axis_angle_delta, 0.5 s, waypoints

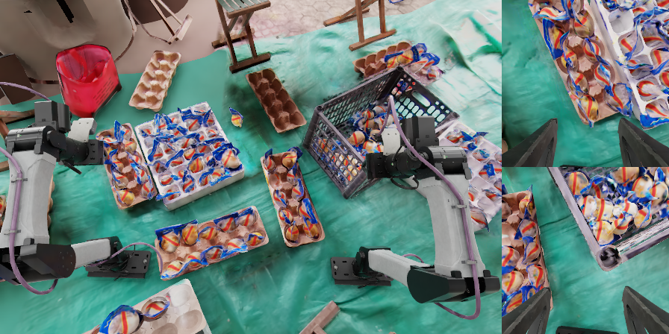R 244 -379 292, 42 6 -90, 10 -99 -2, 59. L 259 440 267, 39 4 -92, 9 -100 0, 50. Camera -132 -14 966, 47 -1 -88, 3 -100 2

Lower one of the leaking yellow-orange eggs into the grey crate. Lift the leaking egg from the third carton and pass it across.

right position: -12.1 12.3 -12.3; rotation: -0.24 0.69 0.69 16.8; gripper: 5.4
left position: -4.3 -2.0 -10.5; rotation: -0.11 0.46 0.88 24.4; gripper: 5.0
